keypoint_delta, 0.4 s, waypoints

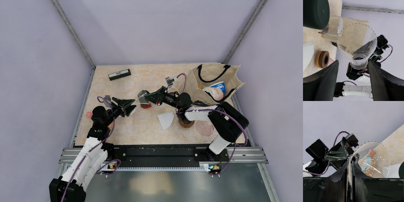R -47 598 376, -90 -29 32, 4 69 72, 5. L -128 636 353, 60 11 79, 4 -99 11, 53. Camera 854, -3 87 50, 100 3 0

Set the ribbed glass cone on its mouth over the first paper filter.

R499502501500505504499498496 L504497504498491501498501504
